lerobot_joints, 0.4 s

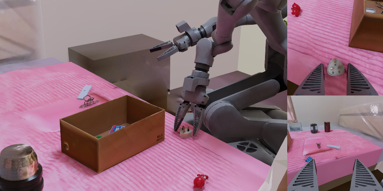R joints -127 3 9 -163 4 -17 5, 341 -272 162, 93 -3 -37, -2 -100 3, 119. L joints -62 40 158 -146 -161 -64 53, 399 288 24, 36 31 -88, 65 -76 0, 74. Camera 1016 1764 833, -27 -88 -38, -96 29 0
{"right_j1.pos": -126.9, "right_j2.pos": 3.5, "right_j3.pos": 8.8, "right_j4.pos": -162.6, "right_j5.pos": 4.1, "right_j6.pos": -17.1, "right_j7.pos": 5.0, "right_grip.pos": 99, "left_j1.pos": -62.1, "left_j2.pos": 40.1, "left_j3.pos": 157.9, "left_j4.pos": -146.3, "left_j5.pos": -161.1, "left_j6.pos": -63.9, "left_j7.pos": 52.7, "left_grip.pos": 62}

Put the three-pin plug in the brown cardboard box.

{"right_j1.pos": -126.9, "right_j2.pos": 3.5, "right_j3.pos": 8.8, "right_j4.pos": -162.6, "right_j5.pos": 4.1, "right_j6.pos": -17.1, "right_j7.pos": 5.0, "right_grip.pos": 99, "left_j1.pos": -61.8, "left_j2.pos": 40.1, "left_j3.pos": 157.4, "left_j4.pos": -146.1, "left_j5.pos": -161.1, "left_j6.pos": -64.1, "left_j7.pos": 52.8, "left_grip.pos": 8}
